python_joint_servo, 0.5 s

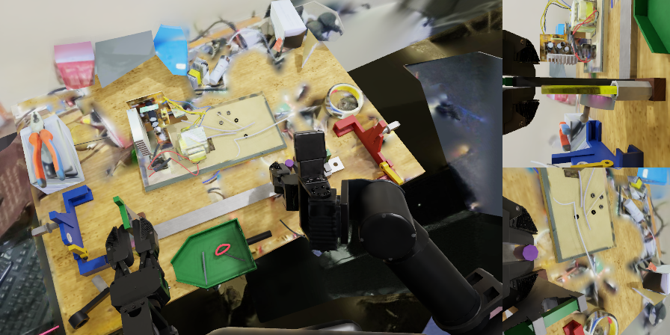R joints -8 -22 24 -124 -72 51 -70, 459 -125 96, 70 -3 -71, -6 -100 -2, 19. L joints 20 50 -33 -140 -142 -6 -66, 373 210 153, 93 16 -34, -17 99 0, 12. Camera 157 24 823, 40 -9 -91, -21 -98 0
right.servo_j([-0.137, -0.392, 0.416, -2.157, -1.261, 0.898, -1.219])
right.gripper.move(0.019)
left.servo_j([0.348, 0.873, -0.582, -2.438, -2.474, -0.113, -1.144])
left.gripper.move(0.012)

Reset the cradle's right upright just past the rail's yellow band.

right.servo_j([-0.135, -0.413, 0.394, -2.160, -1.265, 0.898, -1.215])
right.gripper.move(0.000)
left.gripper.move(0.000)
